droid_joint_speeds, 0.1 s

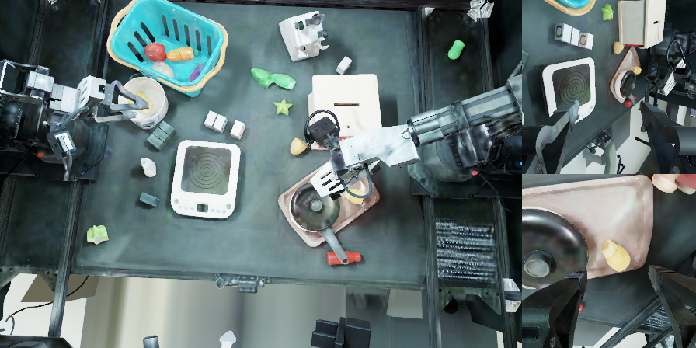R joints 15 -3 31 1 71 71, -86 -213 98, 3 -18 -98, 56 -81 17, 61. L joints 0 -61 60 1 38 90, 5 229 235, -2 -79 -61, -3 -61 79, 62. Camera -269 -26 942, 22 1 -98, 5 -100 0

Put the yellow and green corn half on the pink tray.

[-0.01, 0.12, -0.13, -0.22, 0.02, 0.77, 0.00, 0.00, 0.00, 0.00, 0.00, 0.00, 0.00, 0.00]
